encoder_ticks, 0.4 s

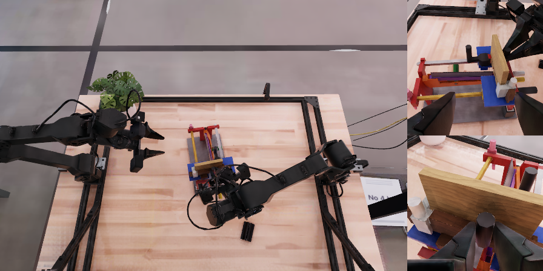R joints 23 115 88 -48 58 72, -26 -15 171, 73 46 -50, 53 -85 0, 13. L joints 6 53 52 -32 1 1, 22 152 281, 6 -85 -53, -100 -7 1, 45. Camera -303 8 1029, 43 1 -90, 1 -100 -1
2311,3356,3051,1505,2709,2866,13,2122,2654,2643,1683,2059,2055,45

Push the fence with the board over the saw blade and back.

2316,3362,3062,1485,2709,2882,0,2122,2654,2643,1683,2059,2055,45
